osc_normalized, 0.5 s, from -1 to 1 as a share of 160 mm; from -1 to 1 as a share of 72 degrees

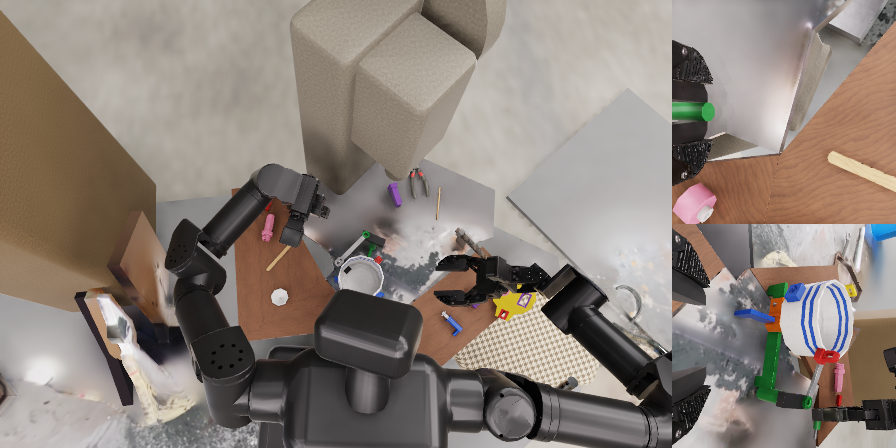R 281 -201 131, 6 82 -57, 100 -7 0, 54. L 491 134 36, 21 -9 -97, 28 96 -3, 16. Camera 20 58 1302, 32 1 -95, 6 -100 1

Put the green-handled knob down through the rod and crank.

[0.000, 0.000, 0.000, 0.000, 0.000, 0.000, -0.33, -0.160, -0.250, 0.278, -0.217, 0.336, 0.306, 1.00]
